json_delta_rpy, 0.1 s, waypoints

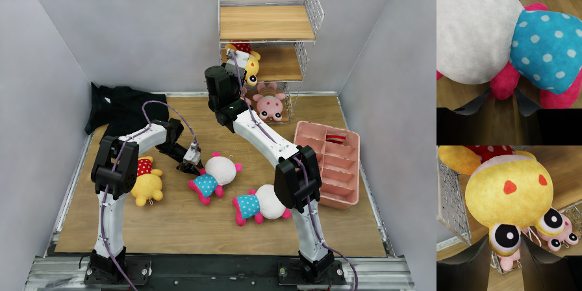R 568 -79 289, 93 -34 -14, -35 -93 -13, 30. L 344 50 31, -35 -80 -49, -90 43 -6, 19. Camera -97 -38 907, 54 2 -84, 0 -100 -2

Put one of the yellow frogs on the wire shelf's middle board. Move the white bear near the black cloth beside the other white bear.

{"right": {"position": {"x": 1.6, "y": 3.5, "z": -0.2}, "rotation": {"roll": -0.4, "pitch": 0.3, "yaw": 0.4}, "grip": 0.24}, "left": {"position": {"x": -13.3, "y": 2.3, "z": -6.0}, "rotation": {"roll": 0.2, "pitch": 3.5, "yaw": -0.3}, "grip": 0.09}}
